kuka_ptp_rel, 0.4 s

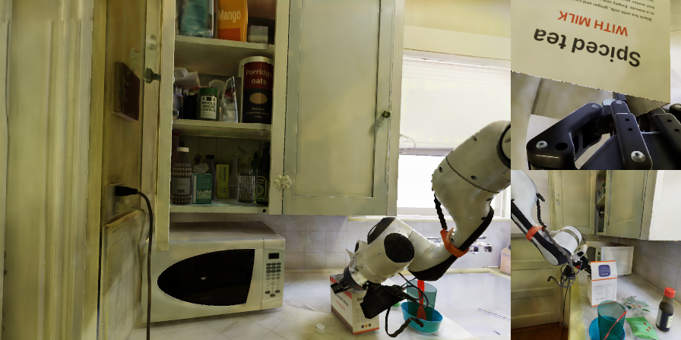R joints -54 13 32 -124 -135 173 113, 607 -194 109, 68 -32 -66, 20 95 -25, 7. Camera 83 508 501, 84 -55 -1, -55 -84 5

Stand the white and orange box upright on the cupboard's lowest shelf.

PTP_REL {A1 3.31, A2 -0.38, A3 -3.28, A4 0.30, A5 -1.33, A6 0.53, A7 2.05}
GRIP(6.4)
